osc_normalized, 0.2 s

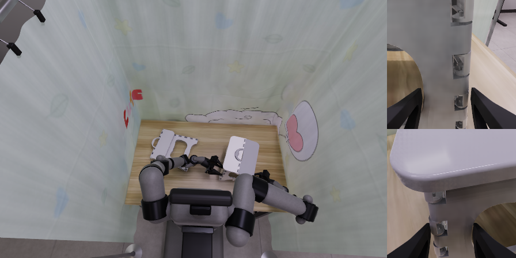R 246 -308 128, 33 89 -32, 91 -39 -12, 40. L 291 -145 96, -37 -90 -23, -93 35 10, 45. Camera -119 22 1350, 49 2 -87, 5 -100 1

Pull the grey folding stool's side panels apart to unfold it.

[0.005, -0.002, 0.001, 0.000, 0.000, 0.000, 0.21, 0.001, 0.002, 0.002, 0.000, 0.000, 0.000, 0.10]
